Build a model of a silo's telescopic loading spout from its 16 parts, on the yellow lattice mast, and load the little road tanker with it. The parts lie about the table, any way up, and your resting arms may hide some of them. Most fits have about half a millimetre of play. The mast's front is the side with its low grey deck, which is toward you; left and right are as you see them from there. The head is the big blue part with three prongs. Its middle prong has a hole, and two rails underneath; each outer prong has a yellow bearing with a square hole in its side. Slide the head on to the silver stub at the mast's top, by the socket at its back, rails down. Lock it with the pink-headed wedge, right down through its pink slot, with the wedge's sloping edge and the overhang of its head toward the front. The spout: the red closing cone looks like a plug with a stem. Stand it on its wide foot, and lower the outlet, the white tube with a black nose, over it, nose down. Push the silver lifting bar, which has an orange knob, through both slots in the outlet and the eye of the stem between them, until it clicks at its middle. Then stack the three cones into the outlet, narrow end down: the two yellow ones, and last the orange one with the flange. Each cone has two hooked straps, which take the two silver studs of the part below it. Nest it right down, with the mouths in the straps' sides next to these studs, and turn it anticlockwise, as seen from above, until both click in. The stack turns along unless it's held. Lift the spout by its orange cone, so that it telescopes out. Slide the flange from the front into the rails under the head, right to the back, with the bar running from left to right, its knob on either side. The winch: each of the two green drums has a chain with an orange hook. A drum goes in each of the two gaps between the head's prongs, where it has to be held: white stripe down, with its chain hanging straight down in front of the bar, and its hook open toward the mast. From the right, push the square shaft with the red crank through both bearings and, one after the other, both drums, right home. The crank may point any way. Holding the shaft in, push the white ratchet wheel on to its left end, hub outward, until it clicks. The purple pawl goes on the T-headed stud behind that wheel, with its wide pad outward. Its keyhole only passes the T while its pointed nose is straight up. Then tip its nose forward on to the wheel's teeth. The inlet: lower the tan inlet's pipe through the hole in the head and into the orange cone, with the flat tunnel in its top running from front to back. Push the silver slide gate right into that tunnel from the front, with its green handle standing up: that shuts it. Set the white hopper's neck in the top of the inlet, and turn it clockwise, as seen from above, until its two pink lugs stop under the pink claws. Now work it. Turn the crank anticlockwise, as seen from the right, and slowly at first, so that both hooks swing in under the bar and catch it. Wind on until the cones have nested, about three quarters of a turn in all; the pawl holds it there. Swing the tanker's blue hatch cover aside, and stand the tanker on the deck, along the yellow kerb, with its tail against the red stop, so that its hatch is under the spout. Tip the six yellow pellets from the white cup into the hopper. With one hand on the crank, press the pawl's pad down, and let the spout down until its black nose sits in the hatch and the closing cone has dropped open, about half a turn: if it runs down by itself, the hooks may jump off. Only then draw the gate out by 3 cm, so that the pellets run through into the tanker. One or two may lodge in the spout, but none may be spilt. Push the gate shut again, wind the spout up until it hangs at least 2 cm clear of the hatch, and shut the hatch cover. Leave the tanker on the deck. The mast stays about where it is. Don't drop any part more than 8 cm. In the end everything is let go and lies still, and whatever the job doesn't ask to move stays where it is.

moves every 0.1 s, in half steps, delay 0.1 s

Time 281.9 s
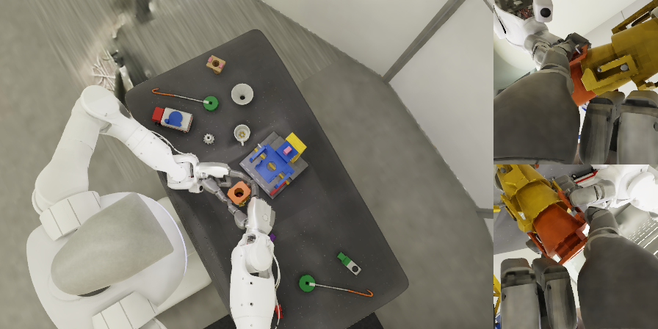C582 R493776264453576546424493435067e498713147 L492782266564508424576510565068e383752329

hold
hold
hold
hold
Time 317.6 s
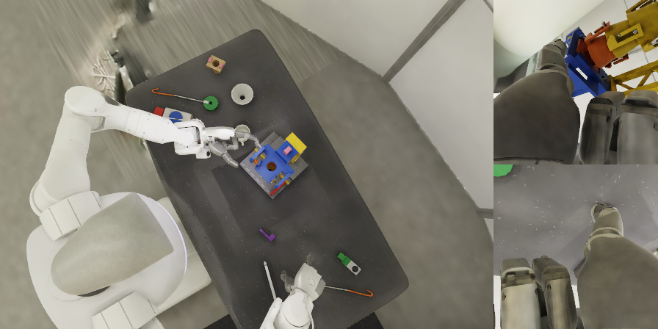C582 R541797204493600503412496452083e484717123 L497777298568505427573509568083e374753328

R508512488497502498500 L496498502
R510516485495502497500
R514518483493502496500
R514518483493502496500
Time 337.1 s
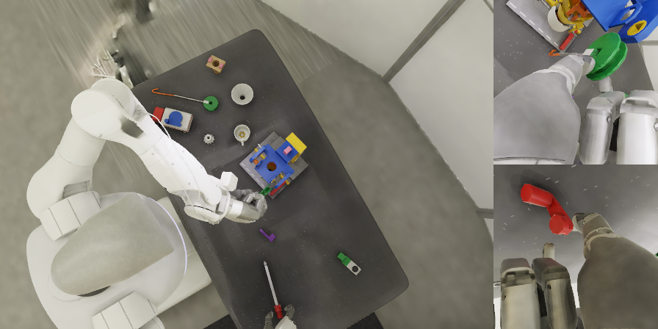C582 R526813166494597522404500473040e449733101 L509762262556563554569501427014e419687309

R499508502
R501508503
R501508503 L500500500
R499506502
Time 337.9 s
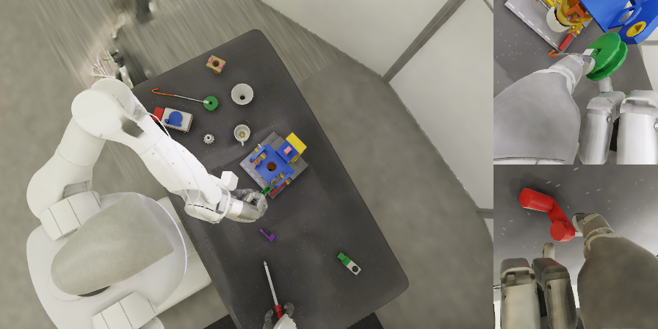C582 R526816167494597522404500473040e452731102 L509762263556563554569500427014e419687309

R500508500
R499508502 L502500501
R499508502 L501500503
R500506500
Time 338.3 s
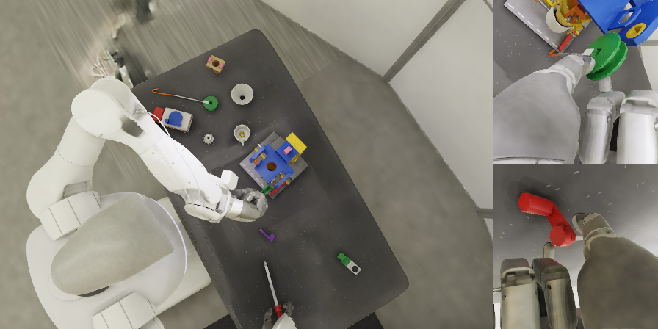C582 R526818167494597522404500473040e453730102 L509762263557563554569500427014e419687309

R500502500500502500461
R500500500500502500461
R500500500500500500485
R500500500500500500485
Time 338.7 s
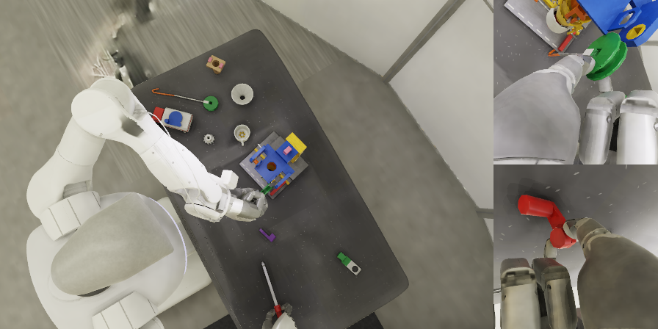C582 R526818167494597522404500473018e454730102 L509763263557563554569500427014e418687309

R500500500500500500485
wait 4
L503500502
L505498503
L506498506
L505498503
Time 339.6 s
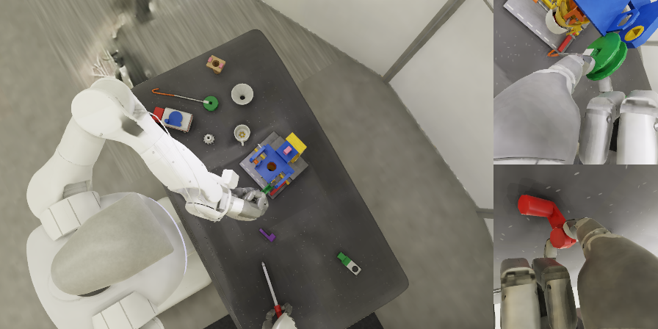C582 R526818167494597522404500473018e454730102 L510762264557563553569500427014e418687309

L503496502
L503496502
L503494502
L504494505
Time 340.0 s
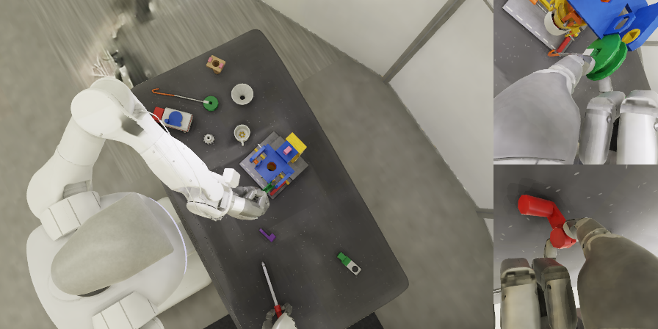C582 R526818167494597522404500473018e454730102 L510762265556563554569500427014e418687309

L503496502
L503496502
L503494502
L503492502
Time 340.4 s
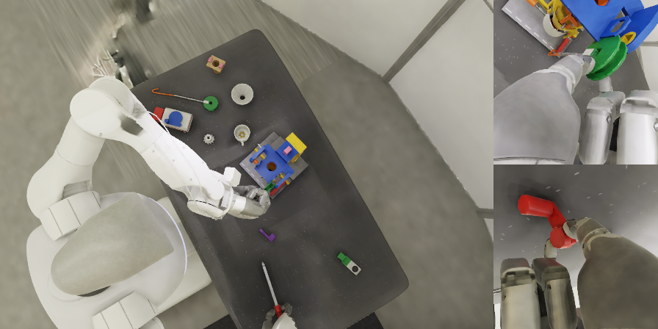C582 R526818167494597522404500473018e454730102 L511761265556563554569500427014e418687309

L503492502
L502494504
L503496502
L503498502
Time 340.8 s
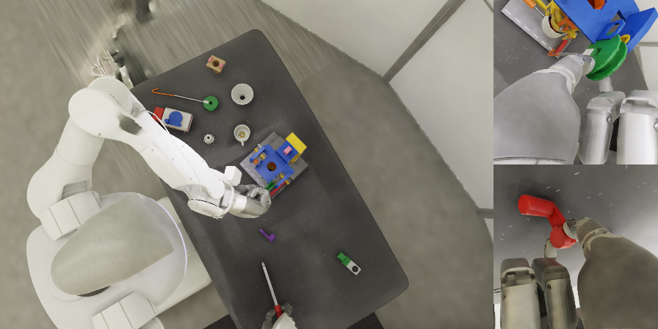C582 R526818167494597522404500473018e454730102 L512759266557563553569500427014e418686309

L505498503
L504496505
L504496505
L505496503
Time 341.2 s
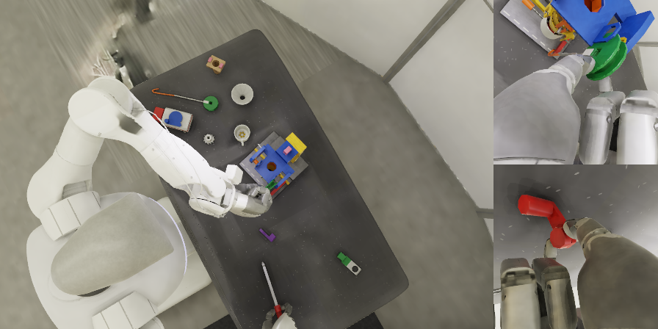C582 R526818167494597522404500473018e454730102 L512759266557563553569500427014e417686309

L505498503
L507500504
L506500506
L504500505
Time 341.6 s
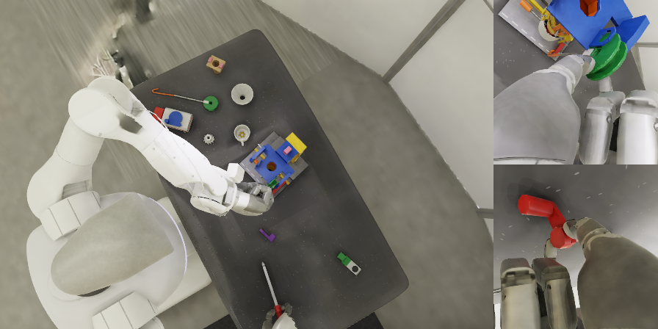C582 R526818167494597522404500473018e454730102 L514758267557563553569500427014e417686309

L506500506
L505500503
L503500502
L505502503
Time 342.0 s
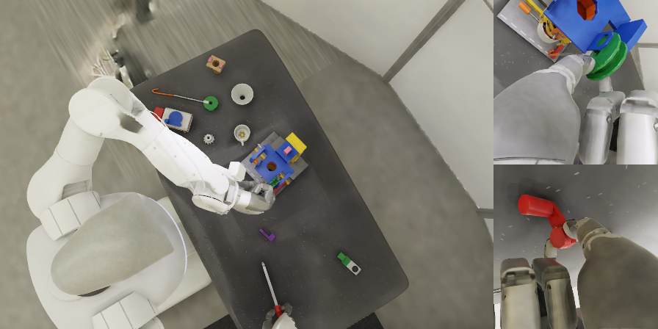C582 R526818167494597522404500473018e454730102 L515758268557563553569500427014e418686309

L506502506
L504500505e500492493
L504500505e500492493
L505498503
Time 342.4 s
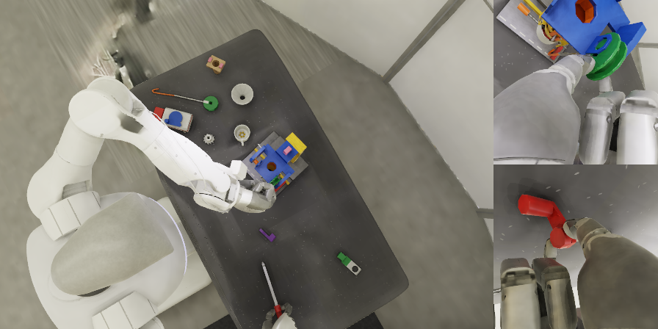C582 R526818167494597522404500473018e454730102 L515759269557563553568500427014e418686309

L505500503
L505500503
L506500506
L506500506
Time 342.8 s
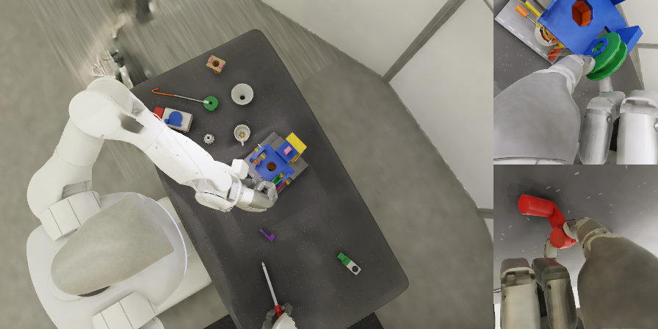C582 R526818167494597522404500473018e454730102 L516758270557563553569500427014e418685308

L507500504
L503500502
hold
hold
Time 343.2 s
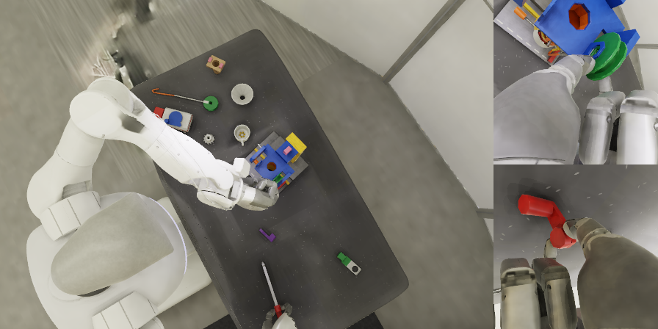C582 R526818167494597522404500473018e453730102 L517758271557563553569500427014e418686308

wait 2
R500472500
R502446501
R514440530503496502490
R526440562507490504490
R533440578508484503490
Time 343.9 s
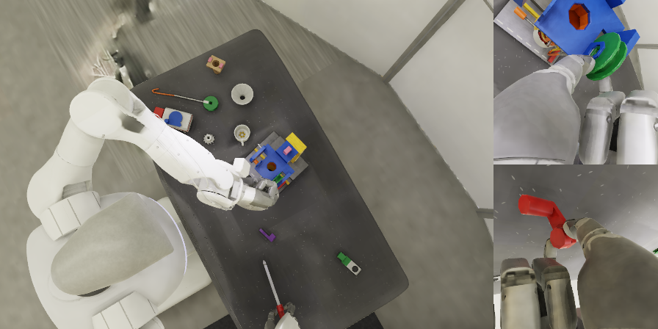C582 R528808172492597523404499471018e453730102 L517758271557563553569500427014e418686308

R533442581508484503490
R534442584508484505490
R536440585508484505490
R536440585508484503490
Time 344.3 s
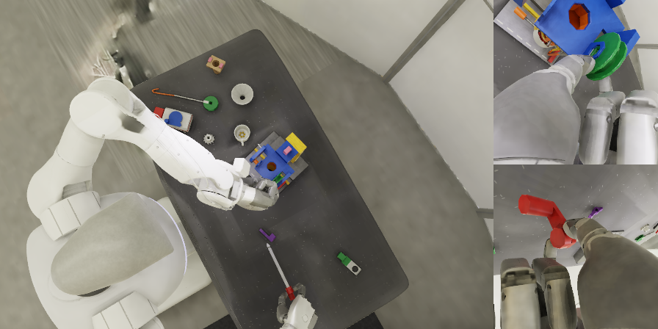C582 R535796189486595528408498460018e466727108 L517758271557563553569500427014e418686308

R534440584508484503490
R534442584508484505490
R534442584508484505490
R533442586508484503490
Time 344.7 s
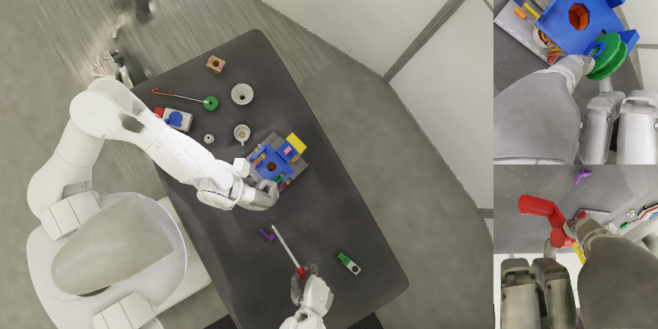C582 R543783207480592533413498450018e480720118 L517758271557563553569500427014e418686308

R533442586508484503490e552484563
R532444583508484505490e549488568
R530448582508486505490
R531442584507486504490
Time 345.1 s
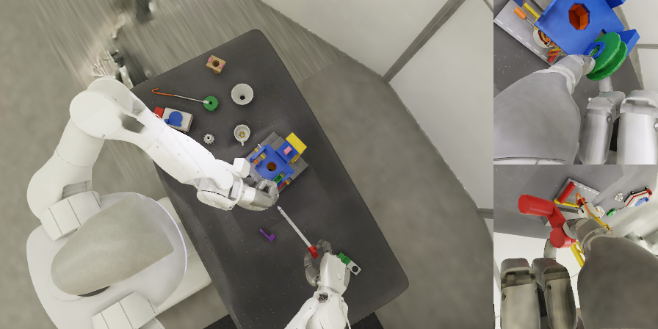C582 R550770224473589536419500441018e491716132 L517758271557563553569500427014e418686308

R530442586508484505490
R517468551505490503490
R502494516
hold
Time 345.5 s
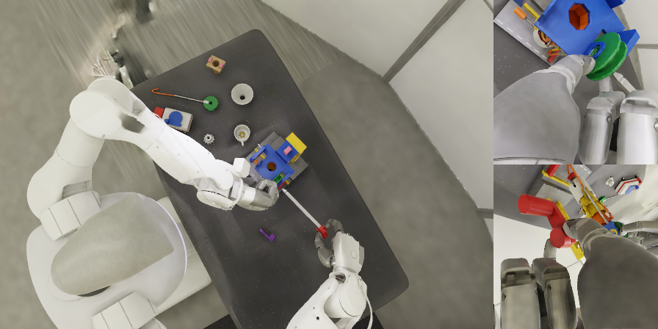C582 R555761237468587538424501435018e498713146 L517758271557563553569500427014e418686308

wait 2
R497500501
R493500503501500498490
R495500504504502498490
R498500503
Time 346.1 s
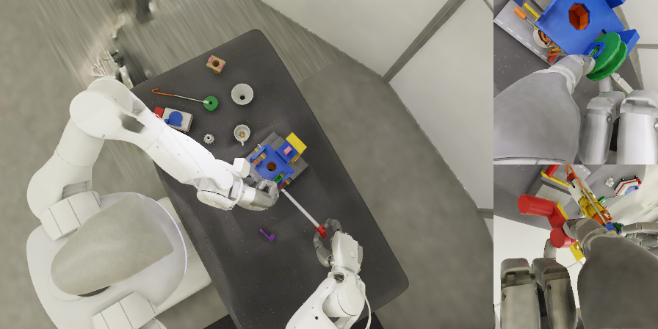C582 R554762238469587538424501435018e498713145 L517758271557563553569500427014e418686308

R496500502
R497500505
R496498507
R496498507
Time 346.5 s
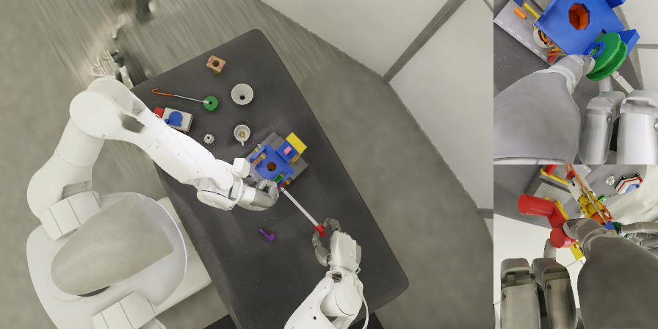C582 R553762239469587539424502435018e497714145 L517758271557563553569500427014e418686308

R498498503
R497500505
R496500507
R497498505
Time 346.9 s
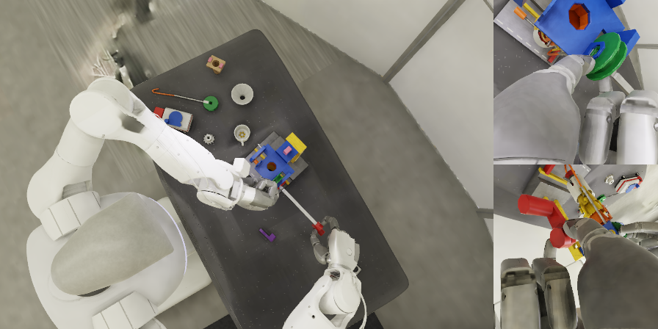C582 R552762240469587539424502435018e497713145 L517758271557563553569500427014e418686308

R497498505
R497498505
R494500506
R494500506
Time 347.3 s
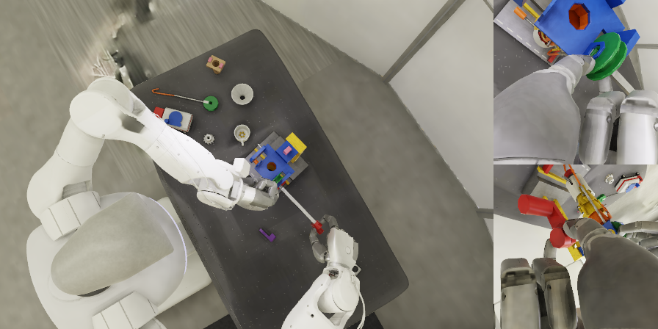C582 R551762241469587539424502435018e497713145 L517758271557563553569500427014e418686308

R494500506
R494500506
R495500504
R495498504
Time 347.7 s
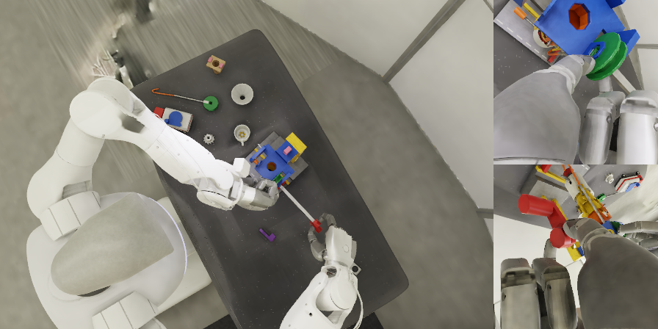C582 R550762242469587539424502435018e497713145 L517758271557563553569500427014e418686308

R494498506
R493500507
R493500507
R494498506
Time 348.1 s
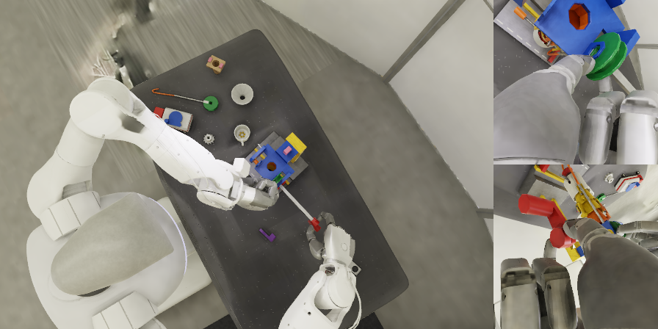C582 R549762243470587539424502435018e497713145 L517758271557563553569500427014e418686308

R496498507
R493500507
R500500500
R500500500500500500490
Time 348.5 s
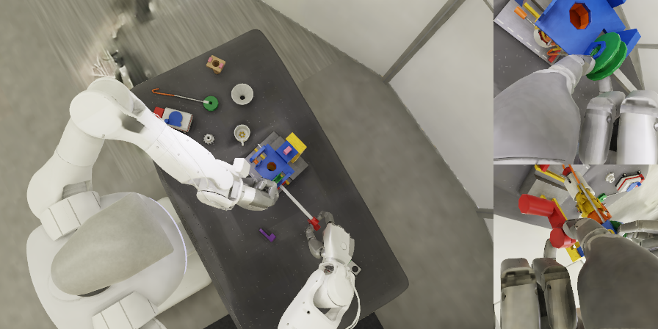C582 R549762243470587539423502436017e497713145 L517758271556563553569500427014e418686308

hold
hold
hold
hold
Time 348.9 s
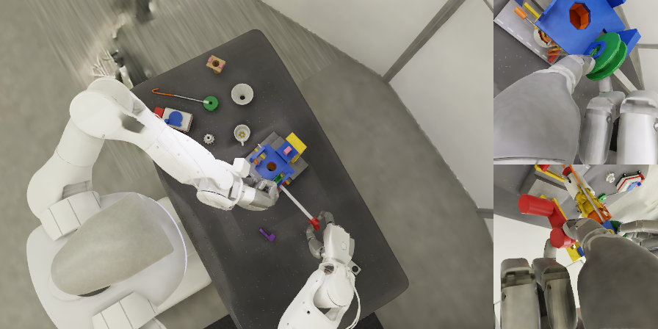C582 R549762243470587539423502436017e497713145 L517758271556563553569500427014e418686308

R499498502
R500498500
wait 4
R496498502
R494500506
R493500507
R500500500
R500500500500500500490
hold
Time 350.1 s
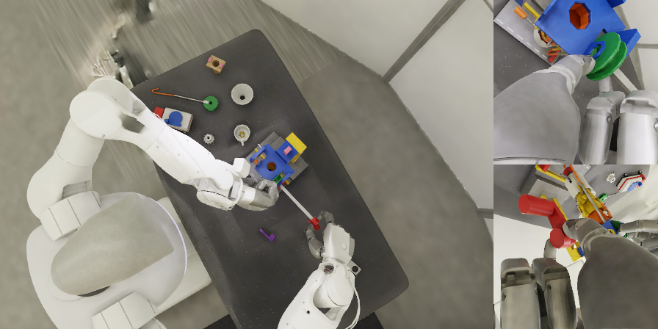C582 R549762243471587539423502436017e497713145 L517758271557563553569500427014e418686308

hold
hold
hold
L500500500500500500509
hold
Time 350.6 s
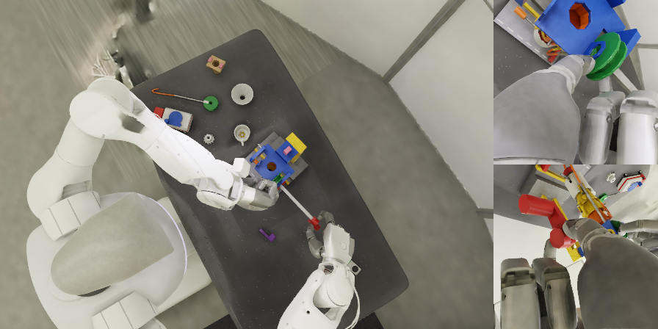C582 R549762243471588539423502436017e497713145 L517758271557563553569500427014e418686308

hold
hold
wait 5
R495500504
R494500506
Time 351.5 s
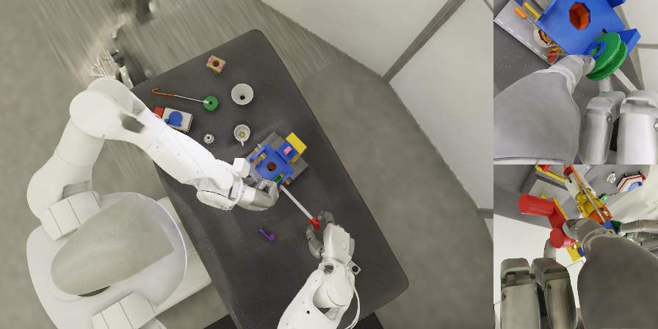C582 R549762243471588538423502436017e497713145 L517758271557563553569500427014e418686308

R500500500
hold
hold
hold
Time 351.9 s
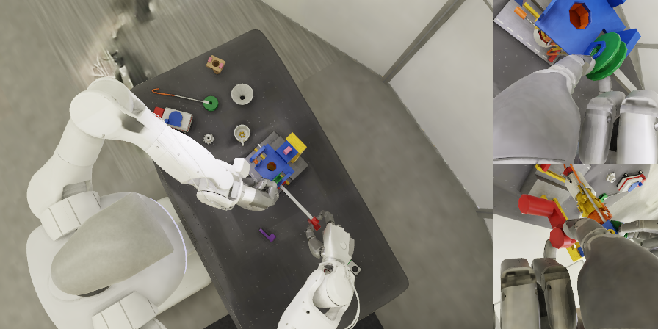C582 R549762243471588538423502436017e497713145 L517758271557563553568500427014e418686308

hold
L500500500500500500514
hold
L500500500500500500495
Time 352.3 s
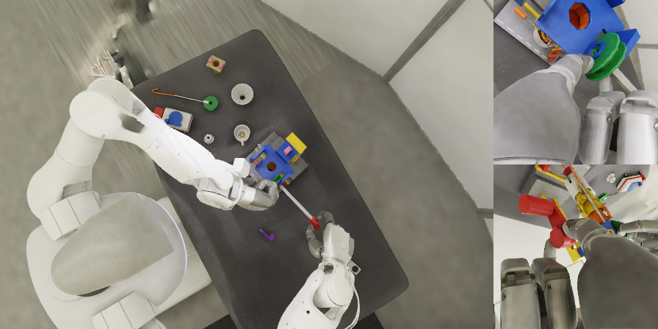C582 R549762243471587539423502436017e497713145 L517758271557563553569500427019e418686308

L500500500500500500490
L500500500500500500495
hold
hold
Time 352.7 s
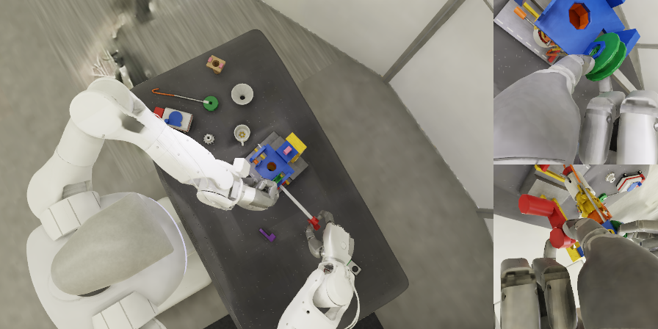C582 R549762244471587539423502436017e497713145 L517758271557563553568500427015e418686308

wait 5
R498500503
R497500505
R497500505
R494500506
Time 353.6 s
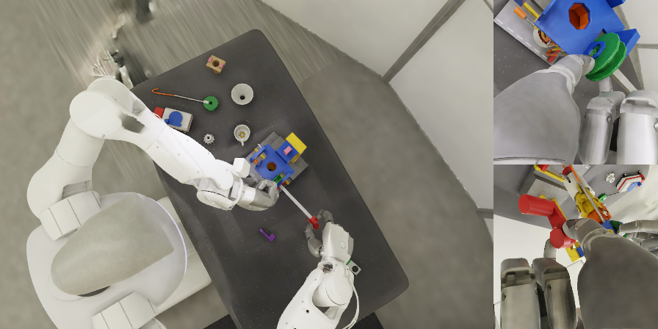C582 R549762244470587538423502436017e497713145 L517758271557563553568500427015e418686308

R494500506
R497500505
R497500505
R496500507
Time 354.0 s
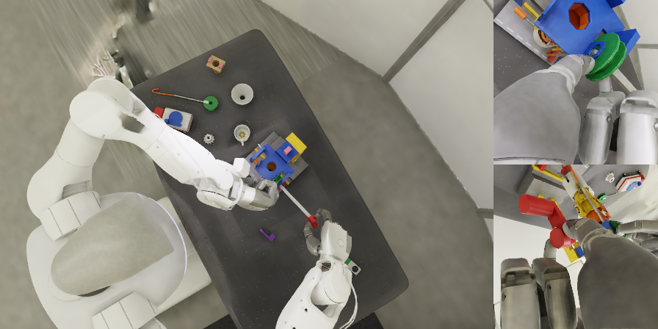C582 R548762245470587538423502436017e497713145 L517758271557563553569500427015e418686308

R497500505
R497500505
R495500504
R497500505
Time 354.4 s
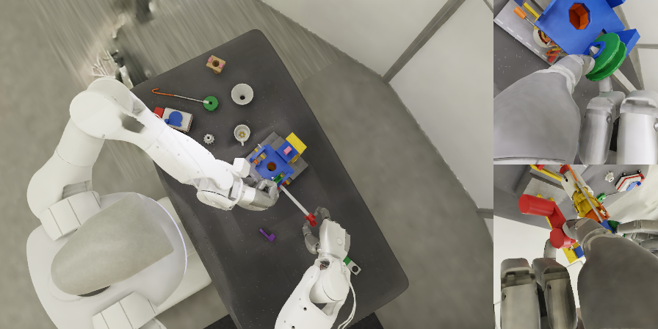C582 R547762246470587538423502436017e497713145 L517758271557563553569500427015e418686308

hold
hold
hold
hold
R499500502 L500500500500500500515
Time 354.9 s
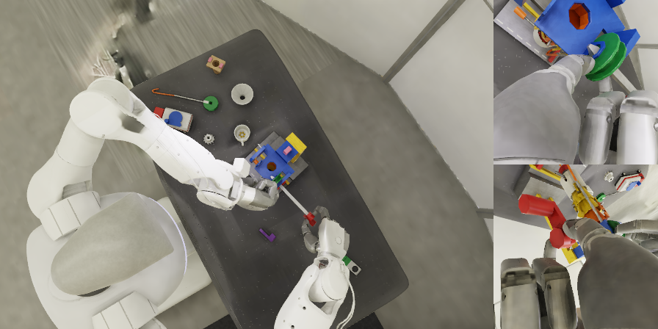C582 R546762247470587538423502436017e498713145 L517758271557563553569500427015e418686308

R495500504 L500500500500500500515
R494500506 L500500500500500500508
R497500505
R497498505
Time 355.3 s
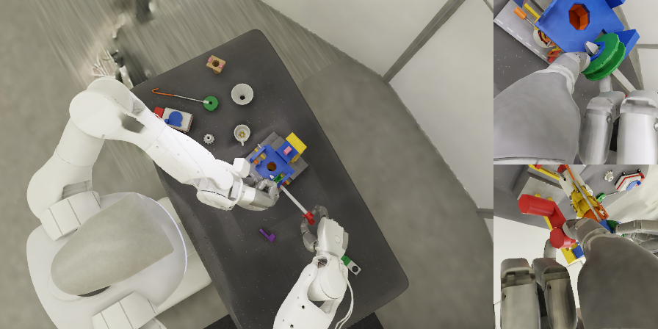C582 R545762248470587538423502436017e498713145 L517758271557563553569500427024e418686308

R500500500
R500500500
L498498499
L497498501
hold
